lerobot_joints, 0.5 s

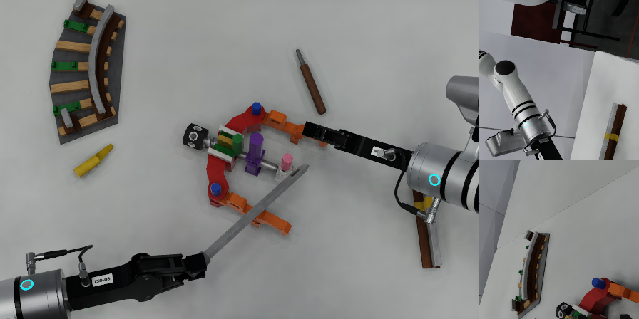R joints 47 72 -5 85 -96 -31 54, 392 -94 139, 51 69 -52, 13 -66 -74, 33. L joints -40 -84 32 -70 119 78 88, 214 63 178, 24 -96 -17, -19 13 -97, 16. Camera 110 14 790, 35 0 -93, 0 -100 0
{"right_j1.pos": 47.4, "right_j2.pos": 72.0, "right_j3.pos": -5.2, "right_j4.pos": 84.7, "right_j5.pos": -96.5, "right_j6.pos": -30.6, "right_j7.pos": 53.5, "right_grip.pos": 52, "left_j1.pos": -40.4, "left_j2.pos": -83.7, "left_j3.pos": 31.6, "left_j4.pos": -69.9, "left_j5.pos": 118.7, "left_j6.pos": 77.9, "left_j7.pos": 88.5, "left_grip.pos": 25}

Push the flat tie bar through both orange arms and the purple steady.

{"right_j1.pos": 56.6, "right_j2.pos": 69.2, "right_j3.pos": -9.0, "right_j4.pos": 83.6, "right_j5.pos": -102.1, "right_j6.pos": -22.9, "right_j7.pos": 48.1, "right_grip.pos": 53, "left_j1.pos": -25.4, "left_j2.pos": -85.5, "left_j3.pos": 28.8, "left_j4.pos": -69.9, "left_j5.pos": 119.5, "left_j6.pos": 72.9, "left_j7.pos": 118.6, "left_grip.pos": 0}
